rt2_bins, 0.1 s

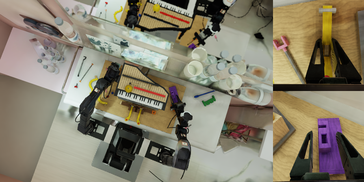R 448 -190 120, 76 55 -34, 59 -80 2, 35. L 462 244 104, 46 -5 -89, -11 -99 0, 13. Camera 329 46 1296, 6 2 -100, 36 -93 0

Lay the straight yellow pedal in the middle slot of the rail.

0 128 128 128 128 128 128 165 117 134 130 130 134 135 255
